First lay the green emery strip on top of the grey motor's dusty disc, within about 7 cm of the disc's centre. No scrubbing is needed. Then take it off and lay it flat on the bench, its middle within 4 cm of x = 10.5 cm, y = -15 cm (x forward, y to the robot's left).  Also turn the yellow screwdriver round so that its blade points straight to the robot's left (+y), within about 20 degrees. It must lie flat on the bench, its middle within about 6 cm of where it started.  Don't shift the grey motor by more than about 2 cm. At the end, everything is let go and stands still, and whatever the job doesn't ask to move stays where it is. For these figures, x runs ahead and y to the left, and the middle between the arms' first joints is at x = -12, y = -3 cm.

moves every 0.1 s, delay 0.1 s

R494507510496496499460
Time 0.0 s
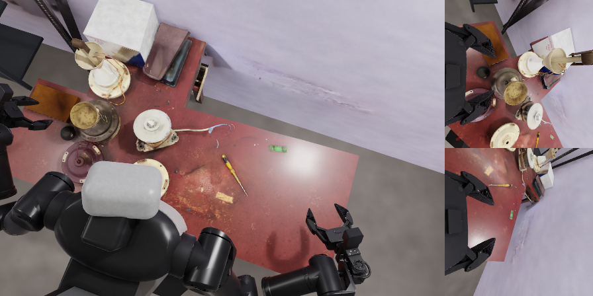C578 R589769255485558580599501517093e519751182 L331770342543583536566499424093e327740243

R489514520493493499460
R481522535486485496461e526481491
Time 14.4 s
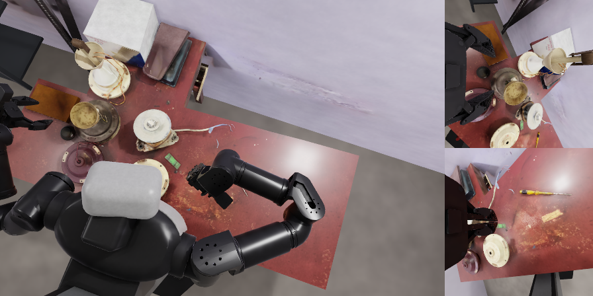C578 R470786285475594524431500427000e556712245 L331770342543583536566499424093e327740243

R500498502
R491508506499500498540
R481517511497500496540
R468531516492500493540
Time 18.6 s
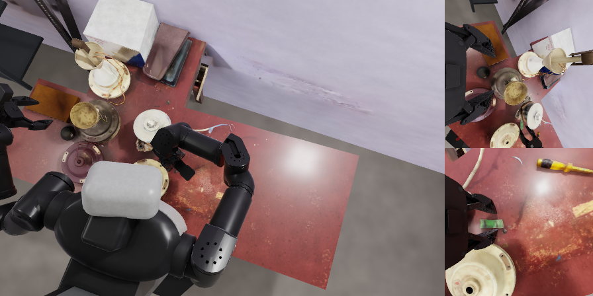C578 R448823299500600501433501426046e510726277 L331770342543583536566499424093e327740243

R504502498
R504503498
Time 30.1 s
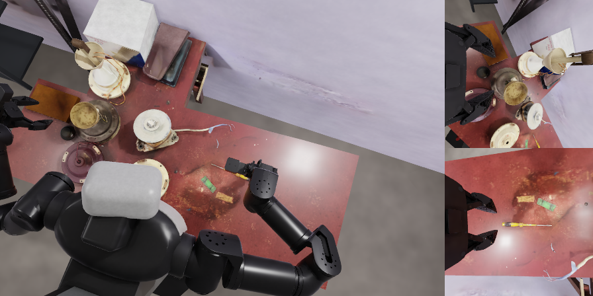C578 R533800276500600499532500595050e563708207 L331770342543583536566499424093e327740243

R509485493
R504493496
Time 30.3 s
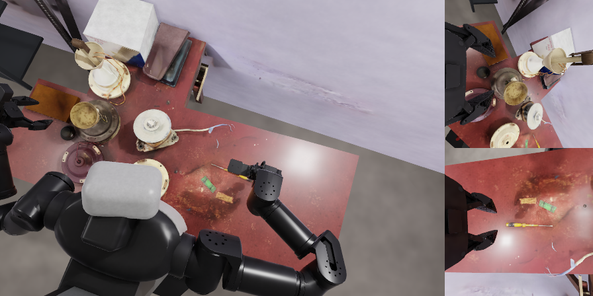C578 R536796274500600500532500595050e564704204 L331770342543583536566499424093e327740243

R502497499
hold
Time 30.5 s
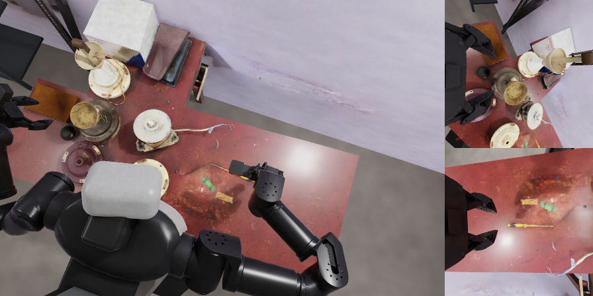C578 R536794274501600500532500595050e564702203 L331770342543583536566499424093e327740243

hold
hold
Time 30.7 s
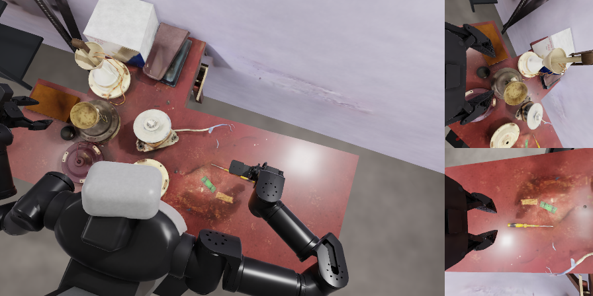C578 R536794274501600500532500595050e564702203 L331770342543583536566499424093e327740243

hold
hold
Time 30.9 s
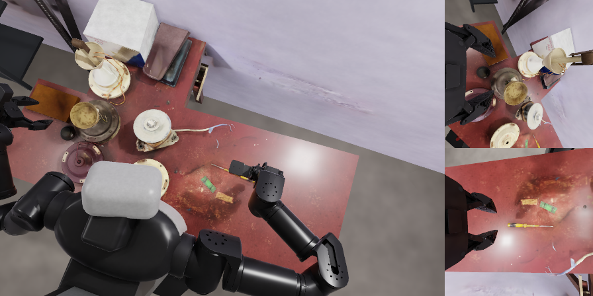C578 R536794274500600500532500595050e564702203 L331770342543583536566499424093e327740243

hold
hold
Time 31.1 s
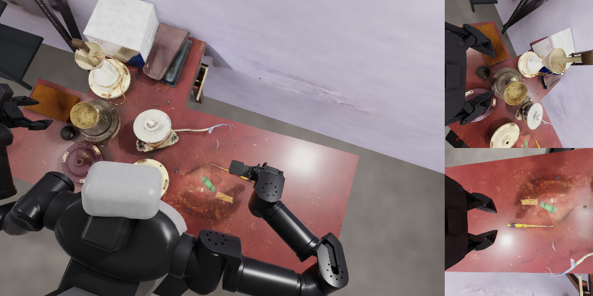C578 R536794274500600500532500595050e564702203 L331770342543583536566499424093e327740243

hold
hold
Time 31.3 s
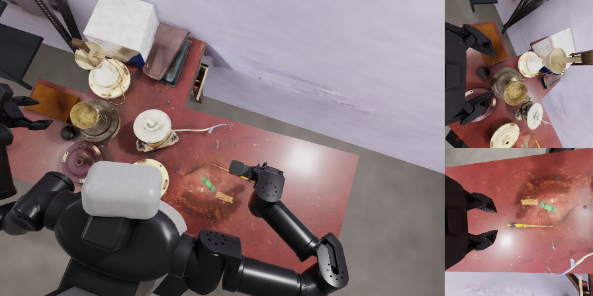C578 R536794274500600500532500595050e564702203 L331770342543583536566499424093e327740243

hold
hold
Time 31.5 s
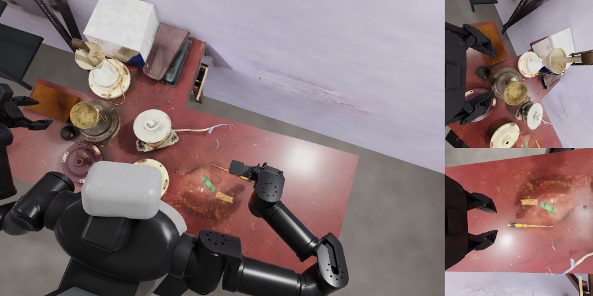C578 R536794274500600500532500595050e564702203 L331770342543583536566499424093e327740243

hold
hold
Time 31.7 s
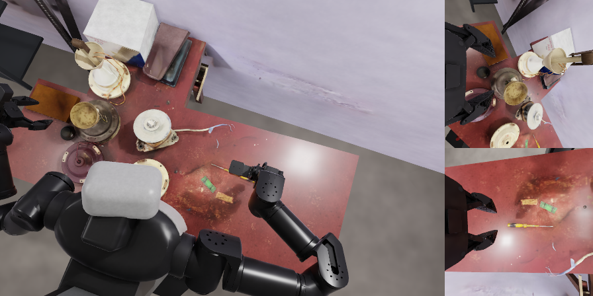C578 R536794274500600500532500595050e564702203 L331770342543583536566499424093e327740243

done
